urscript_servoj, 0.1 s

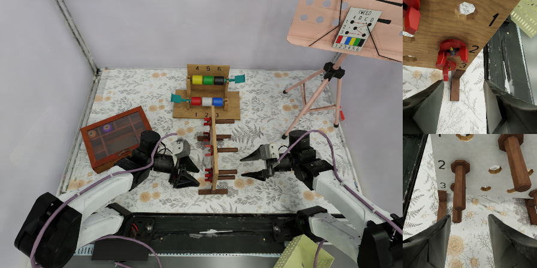R joints 14 60 25 -8 -70 -50, 177 -101 145, 1 98 -22, 99 3 17, 45. L joints -28 65 24 8 61 10, 149 59 134, -6 -96 -26, -95 -2 31, 51. Camera -125 44 896, 50 0 -87, 1 -100 1
servoj([0.2463, 1.0414, 0.4401, -0.1404, -1.2304, -0.8728]) # right
rq_move(123) # right
servoj([-0.4952, 1.1296, 0.4150, 0.1423, 1.0731, 0.1813]) # left
rq_move(105) # left

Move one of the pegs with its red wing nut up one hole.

servoj([0.2656, 1.0027, 0.3581, -0.0259, -1.2234, -0.8158]) # right
rq_move(124) # right
servoj([-0.4564, 1.3054, 0.4711, 0.2996, 1.1900, -0.0904]) # left
rq_move(90) # left
